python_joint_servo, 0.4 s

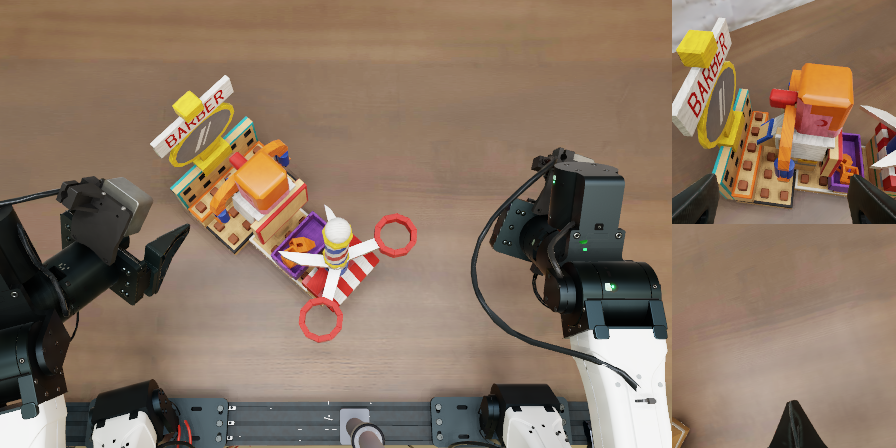R joints 0 56 54 -53 -1 18, 258 -245 200, 57 0 -82, -25 -95 -18, 0. L joints 15 44 55 -54 42 31, 229 191 285, 70 -50 -51, -58 -81 0, 64. Camera 32 -2 896, 29 -1 -96, 0 -100 1
right.servo_j([-0.001, 0.983, 0.941, -0.928, -0.014, 0.317])
right.gripper.move(0.000)
left.servo_j([0.259, 0.771, 0.963, -0.938, 0.728, 0.548])
left.gripper.move(0.064)

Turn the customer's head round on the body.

left.servo_j([0.431, 0.795, 1.064, -1.202, 0.914, 0.798])
left.gripper.move(0.063)
